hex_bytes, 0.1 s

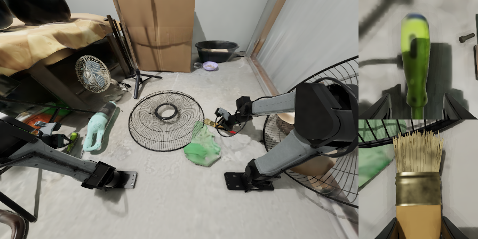R 242 534 375, -52 82 26, 49 4 87, 37. L -629 497 241, -11 90 43, 97 1 23, 46. Camera 548, -1 78 62, 100 1 0

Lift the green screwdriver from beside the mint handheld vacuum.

800800800800800800FFF800800800800800800875
